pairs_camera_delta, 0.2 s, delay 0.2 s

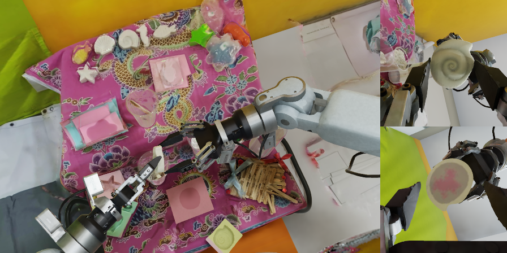R -55 68 805, -92 39 1, 28 69 -67, 70. L -74 75 803, 64 -67 38, 29 -25 -93, 48. Camera 1062, 0 -40 -91

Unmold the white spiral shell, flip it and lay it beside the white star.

R: position x=+43 y=-18 z=+0 rotation rx=+0.0 ry=+0.2 rz=+0.1 grip=+1 | L: position x=-22 y=-1 z=-1 rotation rx=-0.5 ry=-2.2 rz=+1.3 grip=-11
